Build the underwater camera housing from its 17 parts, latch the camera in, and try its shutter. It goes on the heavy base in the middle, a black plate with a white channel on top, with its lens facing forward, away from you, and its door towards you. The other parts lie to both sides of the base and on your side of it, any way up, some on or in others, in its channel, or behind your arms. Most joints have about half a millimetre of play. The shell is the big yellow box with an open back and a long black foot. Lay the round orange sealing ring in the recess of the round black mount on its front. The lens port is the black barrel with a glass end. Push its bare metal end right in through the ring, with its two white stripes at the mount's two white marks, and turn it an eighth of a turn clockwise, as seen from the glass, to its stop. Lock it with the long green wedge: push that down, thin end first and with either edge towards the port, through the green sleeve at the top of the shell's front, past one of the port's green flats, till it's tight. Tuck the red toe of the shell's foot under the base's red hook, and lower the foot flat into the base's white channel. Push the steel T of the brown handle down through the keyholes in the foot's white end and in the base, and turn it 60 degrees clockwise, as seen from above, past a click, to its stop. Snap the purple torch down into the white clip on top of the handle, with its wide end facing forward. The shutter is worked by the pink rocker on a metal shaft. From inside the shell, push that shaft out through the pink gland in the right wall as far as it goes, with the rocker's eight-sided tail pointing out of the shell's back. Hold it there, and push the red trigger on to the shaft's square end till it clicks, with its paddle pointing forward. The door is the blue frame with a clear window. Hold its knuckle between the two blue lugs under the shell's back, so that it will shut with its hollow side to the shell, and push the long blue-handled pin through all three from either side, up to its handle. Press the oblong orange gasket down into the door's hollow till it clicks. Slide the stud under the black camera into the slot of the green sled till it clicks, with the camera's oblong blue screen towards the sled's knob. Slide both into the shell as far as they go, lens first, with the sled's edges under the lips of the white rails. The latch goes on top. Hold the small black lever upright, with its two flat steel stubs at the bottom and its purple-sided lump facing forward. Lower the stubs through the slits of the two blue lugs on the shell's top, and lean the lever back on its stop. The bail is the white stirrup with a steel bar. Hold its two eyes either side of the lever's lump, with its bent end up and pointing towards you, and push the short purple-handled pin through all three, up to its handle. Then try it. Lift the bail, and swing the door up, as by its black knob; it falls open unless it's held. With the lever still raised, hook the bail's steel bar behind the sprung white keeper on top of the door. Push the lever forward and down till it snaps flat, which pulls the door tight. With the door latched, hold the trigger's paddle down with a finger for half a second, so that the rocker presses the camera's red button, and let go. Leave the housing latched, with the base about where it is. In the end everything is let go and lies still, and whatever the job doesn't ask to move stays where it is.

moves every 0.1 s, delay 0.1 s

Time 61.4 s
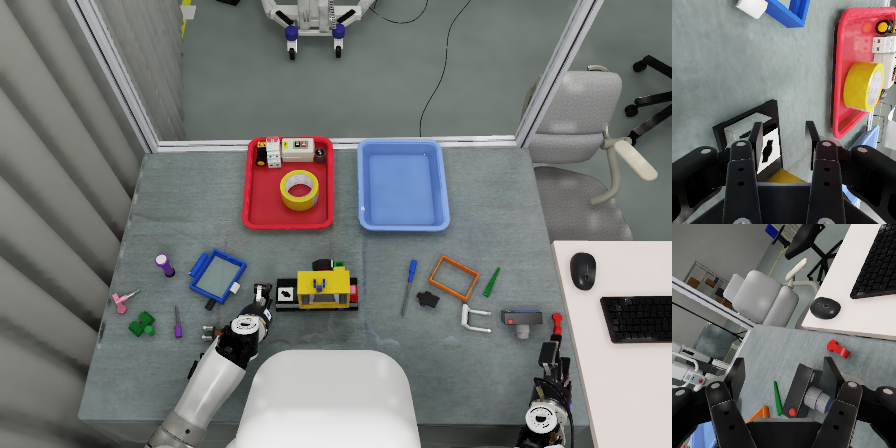C560 R627783333544526586544577454072e572764229 L459804373509570571494572431038e422766277

L486504493481497501500e493489522
L491502494487498500500e477484522
L483503493487499503500
L484502491486499502500
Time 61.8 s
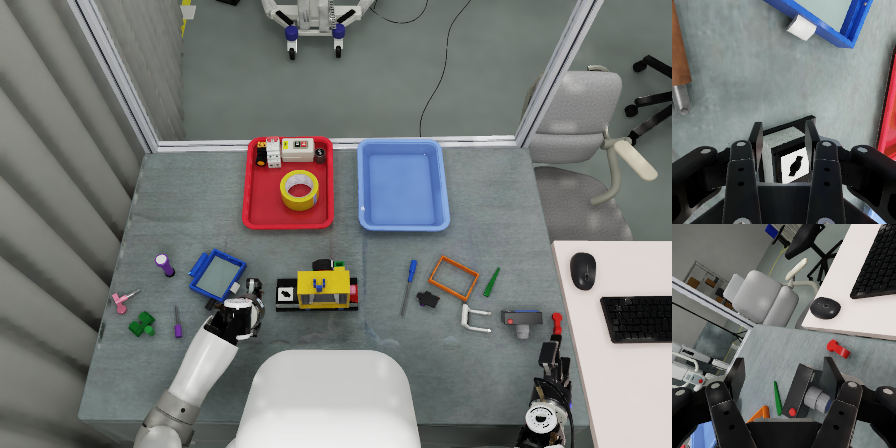C560 R627783333544526586544577454072e572764229 L454807368506587549496549413038e420762286

L484503488485499501500
L481504486483499502500
L477507481480498503500
L475508478479498503500
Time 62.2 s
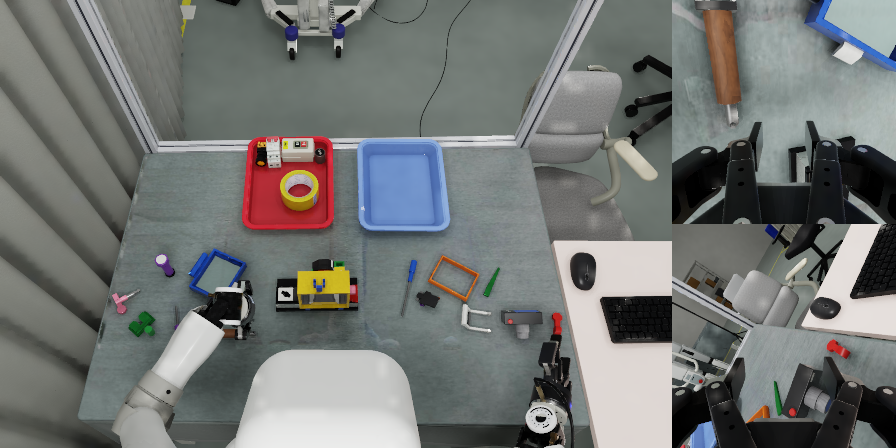C560 R627783333544526586544577454072e572764229 L448809361504597525497525403038e412754293

L477510480482498503500
L480510484486498503500
L490505492492499502500
L495500500
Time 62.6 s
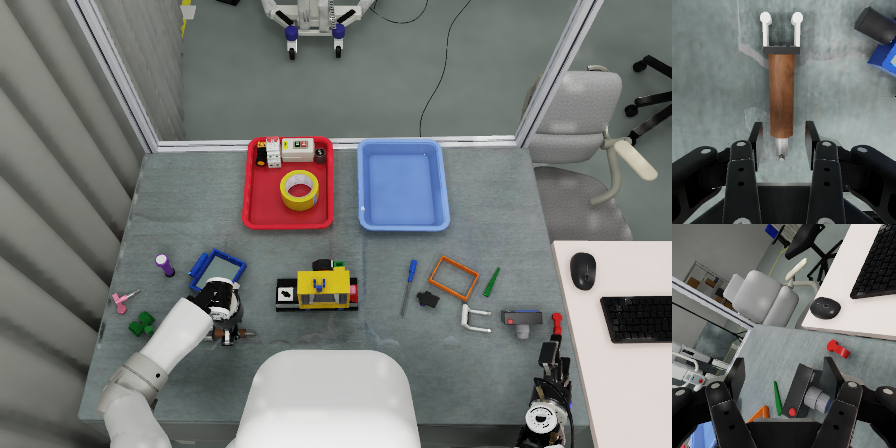C560 R627783333544526586544577454072e572764229 L440814353501600500500500400038e407747299

hold
hold
hold
L501509499501500500500
L501518499
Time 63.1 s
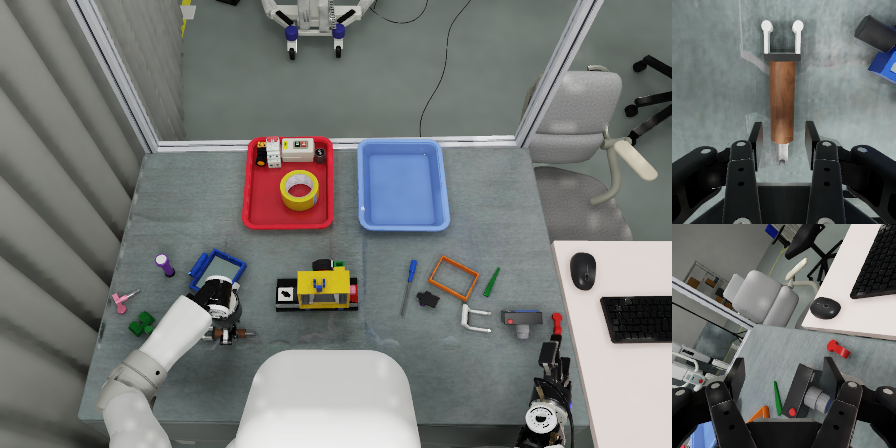C560 R627783333544526586544577454072e572764229 L439814353499600500500500400038e407746300

L503519497
L503516498e500495506
L502512499e497491507
L496505502
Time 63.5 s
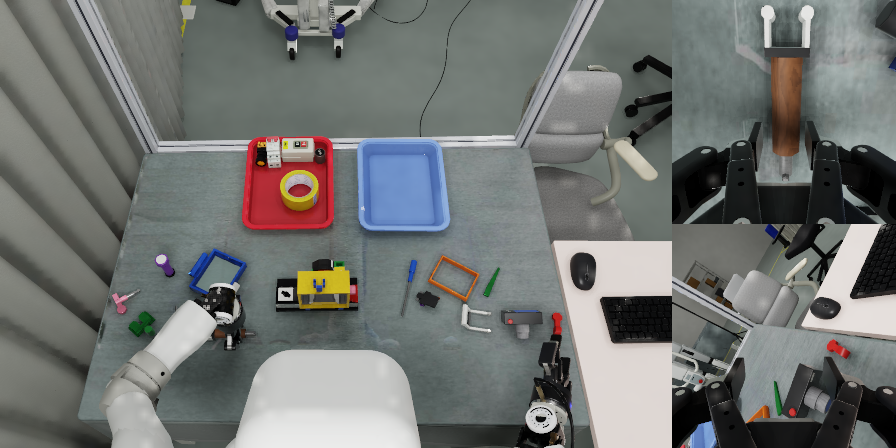C560 R627783333544526586544577454072e572764229 L440821352501600500500500400038e409747300

L498502502501500500463
L500501500501500500463
L500501500500499500476
L500501499500500500479
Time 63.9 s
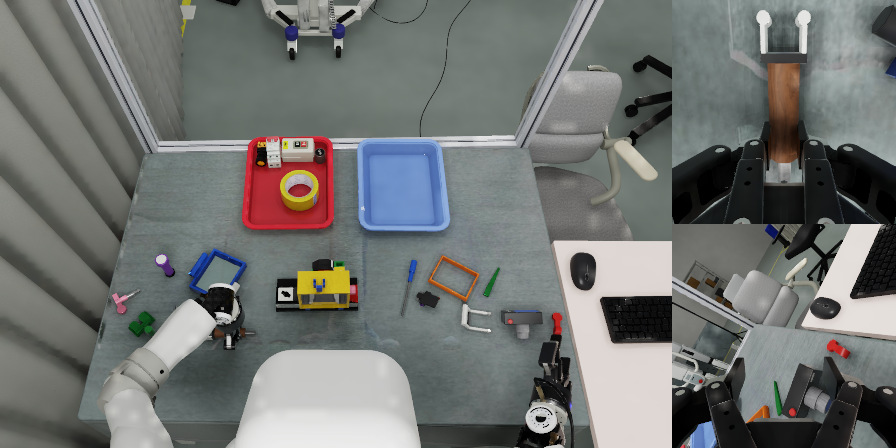C560 R627783333544526586544577454072e572764229 L440822353500600501500501400023e408745301

L500501500500500500479
L500501500500500500479
hold
hold
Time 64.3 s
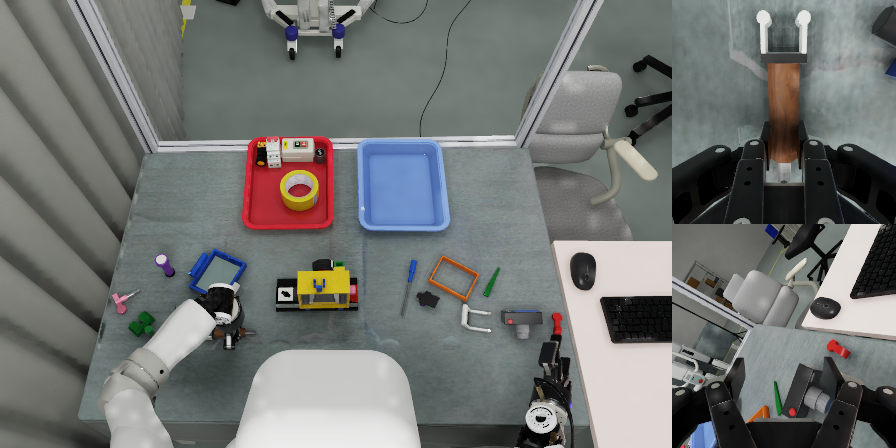C560 R627783333544526586544577454072e572764229 L440822353500600501500501400023e408745301

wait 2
L500496499
L500491499
R485496506501493503466 L500483500
R470491511502485507466 L500477502e485480507
R456486514502477509477 L516466505509508494490e476476503
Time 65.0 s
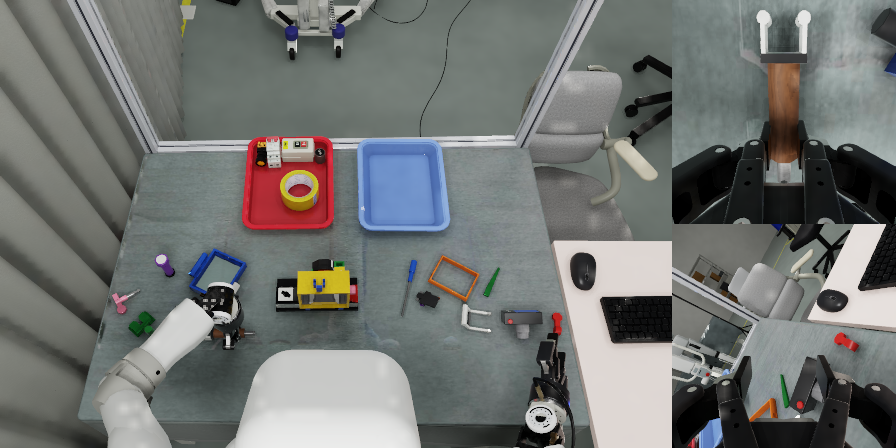C560 R623782335537527589544580458053e573763229 L440818352500600499500499400023e406744301

R446484517501472510494 L528457508518517489490
R443482517501471511500 L534455504520519487490
R443481516502471511500 L534456500520518487490
R443479515502472511500 L535456498520517487490e479481493
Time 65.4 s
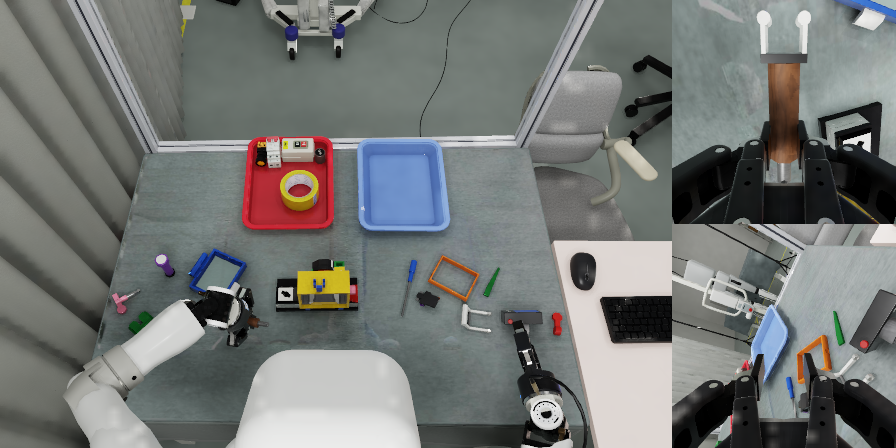C560 R600775342494527596542588478038e580760229 L453801354519596521479525405023e396737299

R443479514501472511500 L534455497519516488490e481479497
R442477512502472511500 L532453498520516489490
R443477511502472511500 L533453497520516489490
R444477510502472511500 L532454494519516489490
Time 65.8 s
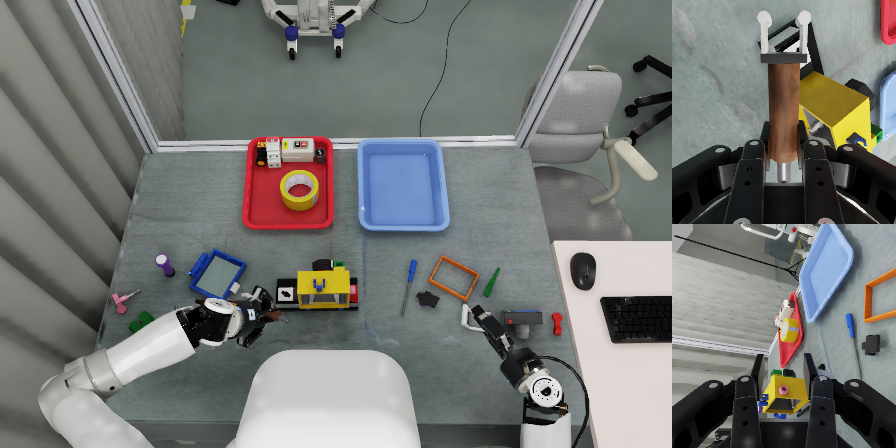C560 R575766347450519585531595497038e586759238 L468782353543581539466555424023e390731297

R444475509502473511500 L533453493519515488490
R444474508501473511500 L532453493519515489490
R444474507501473511500 L532453492520515489490
R444472505501473510500e486503550 L531451492521515489490
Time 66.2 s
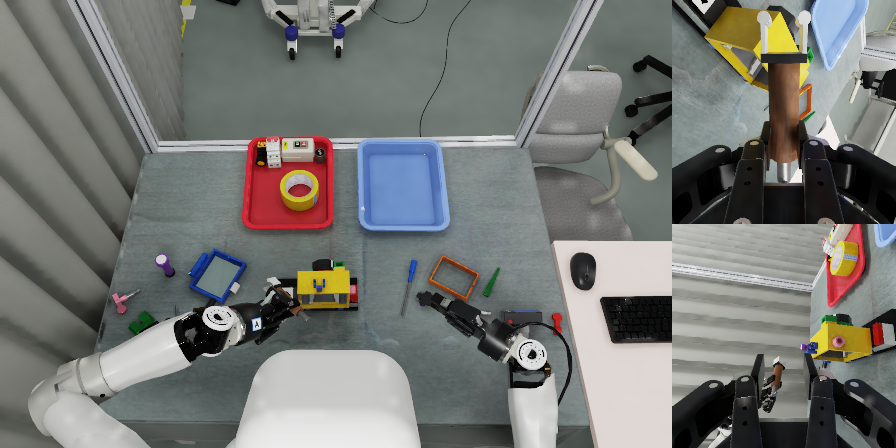C560 R550756350418506557512599508038e587760255 L482762349566559547463580452023e388730295

R443472504500473511500e480502551 L531452490520515489490
R443470503500474512500 L531451490520515489490
R444470502500475510500 L531450489521515489490
R444469501500475510500 L525460491517512491490
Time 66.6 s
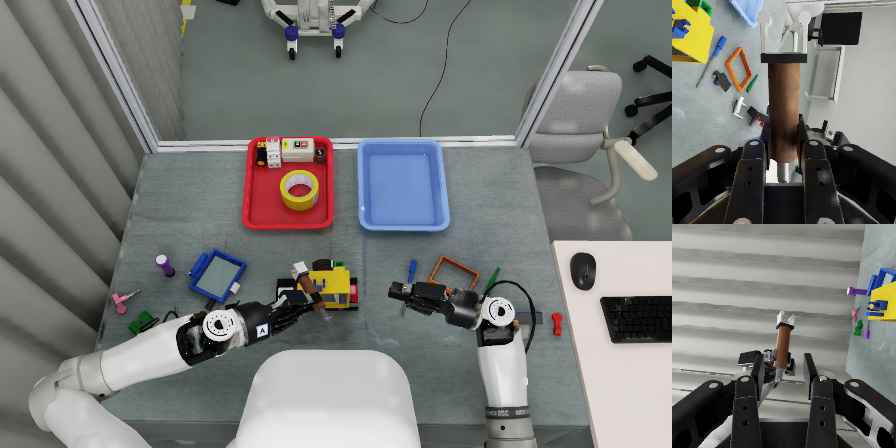C560 R527745351403491521493599509038e580760275 L495743345584532544471595486023e389729297

R443469500500475510500 L519470493513509493490
R455475500500480507500 L510484496507505496490
R467480500500486504500e485486529 L503495499
R484490500499493502500e496491515
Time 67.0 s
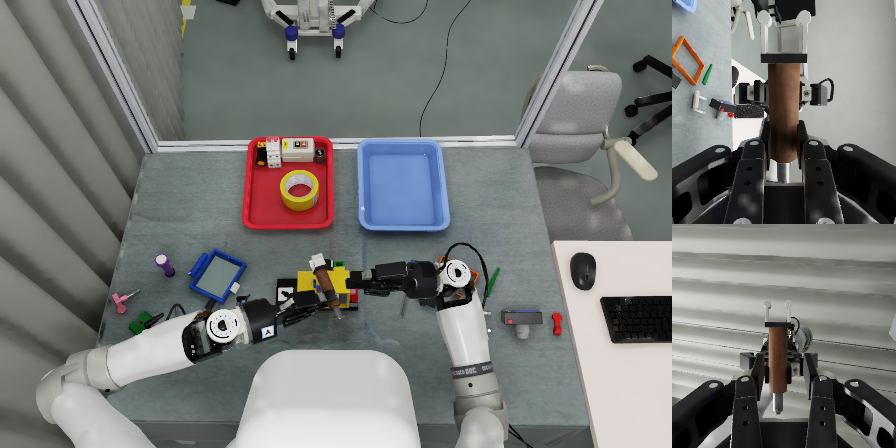C560 R507734351403479490479598504038e570756292 L501733342590519538478598503023e391729299

R495498500
hold
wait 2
R489499499
R479497498500501500500
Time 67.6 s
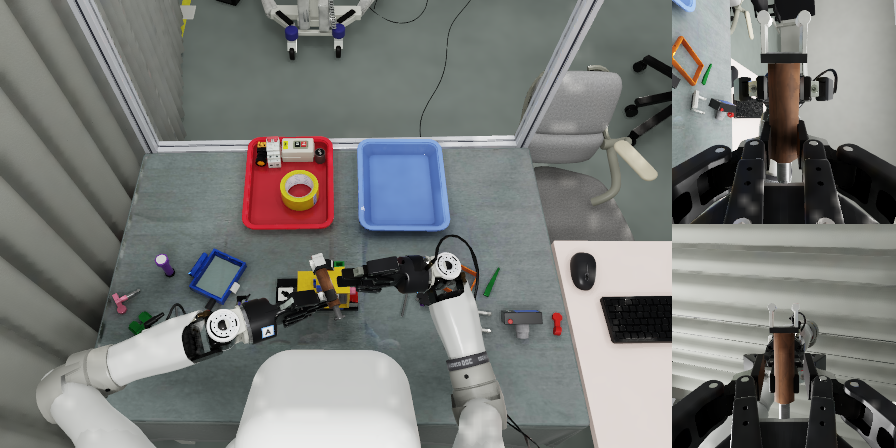C560 R503733351403478486478597503038e569754295 L501733342591519538478598504023e391729299

R477496496
R481497496
R486498497e500499501
R490498497e502498501
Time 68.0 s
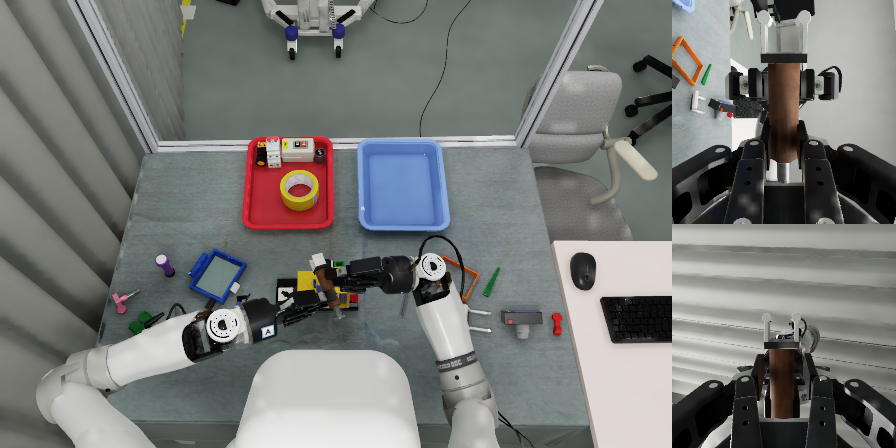C560 R495731351403478487477597503038e565755296 L501733343591519538478598504023e391729299

R497499499500500499462
R500500500500500499462
R500501500500500499476
R500502500500500499478
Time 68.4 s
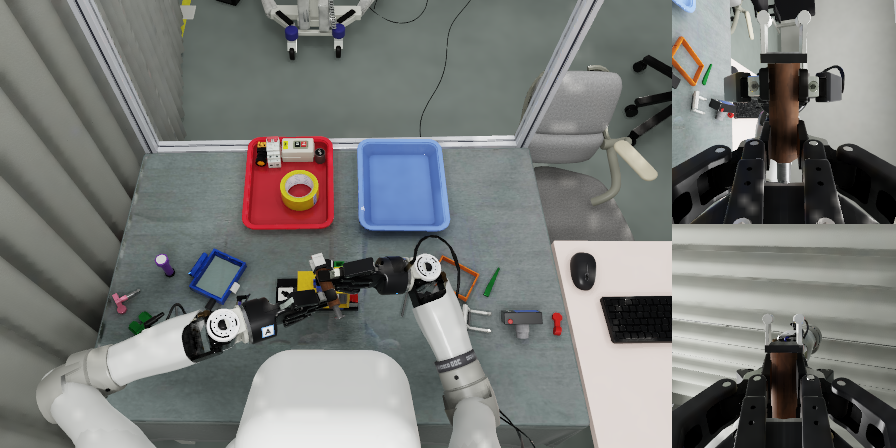C560 R493730350403478487477597503023e566755296 L501733343590519538478598504022e391729299

R500502500500500499478
R500502500500500499478
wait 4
L500500500500500500514
L500500500500500500510
L500500500500500500508
hold
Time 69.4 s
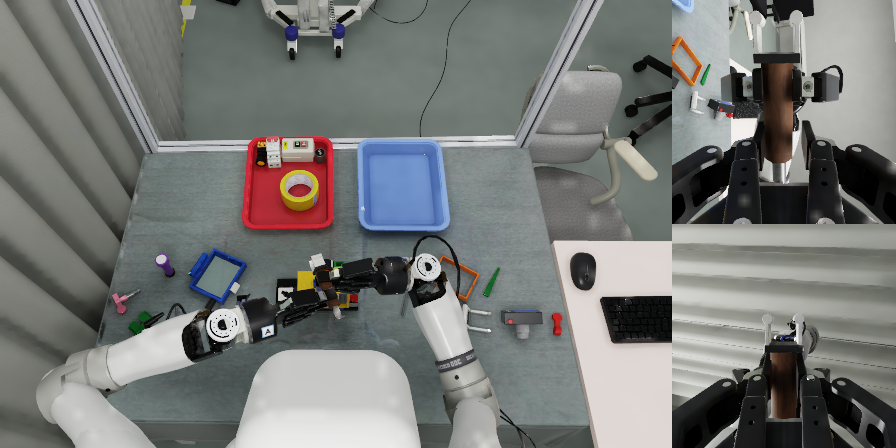C560 R493731350403479487479598503023e566755296 L501732343591518538479598504032e390729299

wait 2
L494500497
L488498494
L478496491
L472496489
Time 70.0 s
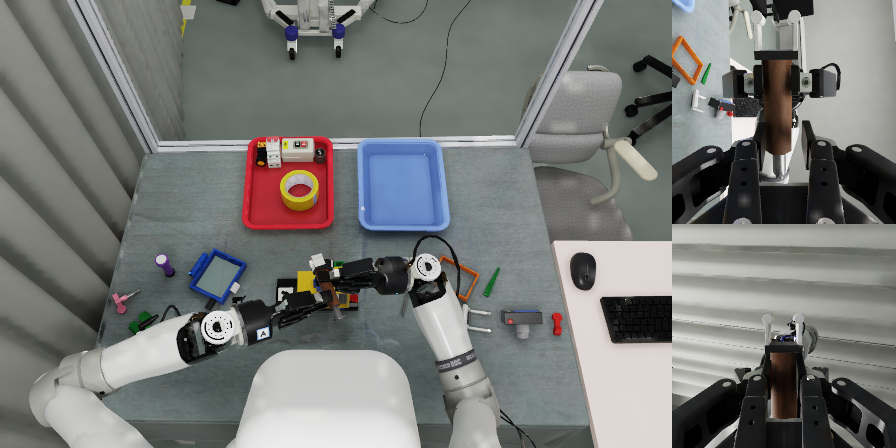C560 R493731350403479487478598503023e566755296 L498731341591518538479598504032e388727297

L481500494
L493502499
hold
hold
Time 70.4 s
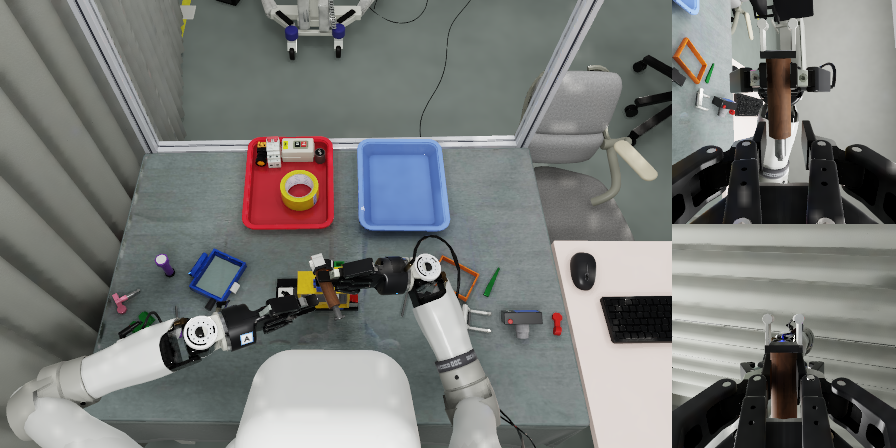C560 R493731350403479487478598503023e566755296 L492730339591518538478598504032e382724291

L483501496
L466501493
L460503495
L463503495
L474514508495504506507
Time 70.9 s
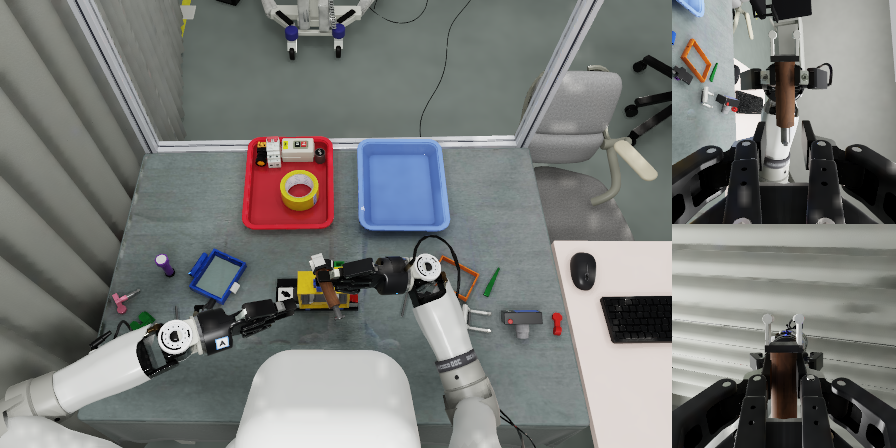C560 R493731350403479487478598503023e566755296 L480730336591518537479598505032e376718284

L483525522490510512507
R495505500507498496490 L487522529488511509500
R490510499513496491490 L488520529486510506500
R484513499519493486490e503479523 L488523528483509502500
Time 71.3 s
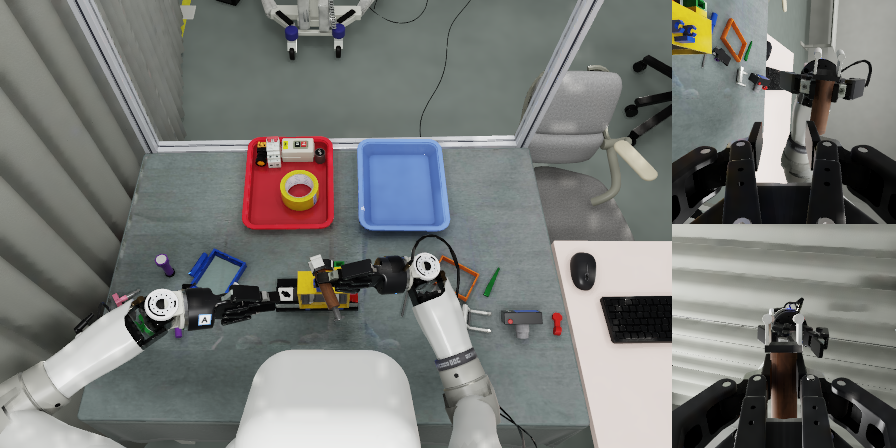C560 R492733350403484484483598509023e566753298 L473739344592534520466594494038e377716287

R481517500524491482490e501474528 L489522527481507498500
R482519501526490481490 L493519520484505497500
R483517501525489482490 L497514514489503496500
R484516501524488482490 L499508506494501498500
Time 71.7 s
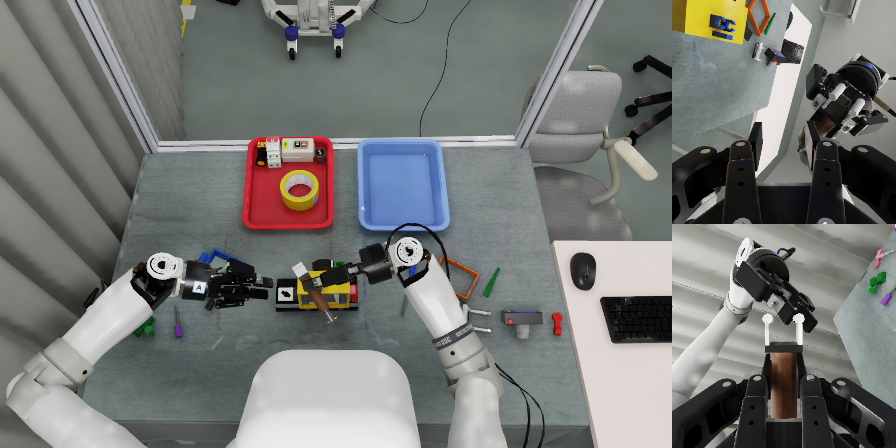C560 R485742350406518472505591541023e565744307 L469748353594535502466591475038e384720296

R487516501525488482490 L500503502
R493516500525488482490e499471520
R497515500524487482490e503470518
R503516502525487482490
